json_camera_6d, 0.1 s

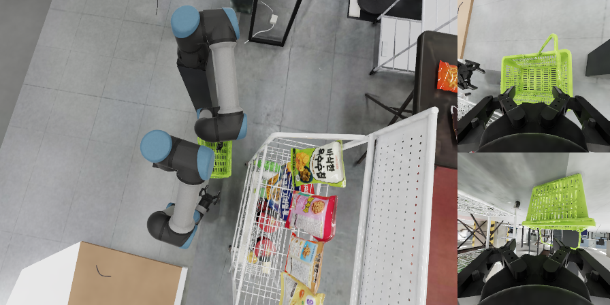R -109 261 1622, 49 -78 40, -87 -47 14, 85. L -76 -67 1574, -30 39 87, 3 -91 41, 85. Camera 1875, 0 -16 -99
{"right": {"position": [-0.109, 0.261, 1.622], "rotation": [-0.081, 0.414, 0.907, -0.869, -0.475, 0.139], "gripper": 0.085}, "left": {"position": [-0.076, -0.067, 1.574], "rotation": [-0.952, -0.154, -0.264, 0.033, -0.910, 0.414], "gripper": 0.085}}

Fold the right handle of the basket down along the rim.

{"right": {"position": [-0.109, 0.261, 1.622], "rotation": [-0.081, 0.414, 0.907, -0.869, -0.475, 0.140], "gripper": 0.085}, "left": {"position": [-0.078, -0.086, 1.567], "rotation": [-0.952, -0.173, -0.253, 0.056, -0.910, 0.410], "gripper": 0.085}}
